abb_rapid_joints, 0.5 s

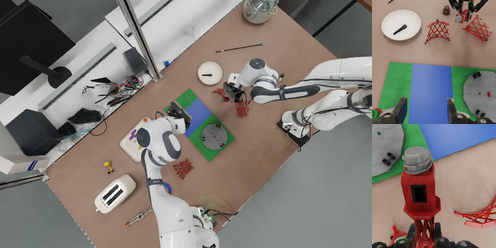R joints 10 1 19 -131 14 132 -49, 429 -236 182, -9 16 -98, 94 -31 -14, 22. L joints -19 7 -13 -104 -34 126 74, 532 105 362, 1 -58 -82, -100 -5 2, 48. Camera 409 205 1181, 10 -9 -99, -68 -74 0
T_ROB_R: MoveAbsJ [10.4,0.8,18.8,-131.2,14.0,132.0,-49.5], vmax, fine, tool0;
T_ROB_R: g_MoveTo 21.9;
T_ROB_L: MoveAbsJ [-18.5,7.3,-13.3,-104.1,-34.1,126.3,74.0], vmax, fine, tool0;
T_ROB_L: g_MoveTo 48.3;

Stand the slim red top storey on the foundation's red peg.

T_ROB_R: MoveAbsJ [11.5,15.9,24.5,-111.6,26.6,138.2,-67.9], vmax, fine, tool0;
T_ROB_R: g_MoveTo 0.4;
T_ROB_L: MoveAbsJ [-18.6,10.2,-14.0,-100.8,-35.9,126.1,78.0], vmax, fine, tool0;
T_ROB_L: g_MoveTo 48.6;
